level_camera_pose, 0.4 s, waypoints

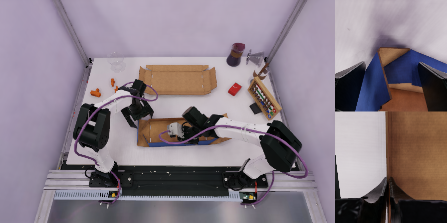R 64 915 345, -57 82 -1, -3 -1 100, 3. L -149 928 467, 2 99 14, 84 -10 54, 85. Camera 966, -2 87 49, 100 2 0
R516729336443582499497499600003 L463732367502599514584490554085

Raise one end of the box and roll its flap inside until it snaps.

R516729338443582502500497600000 L470728365497600499557502582077
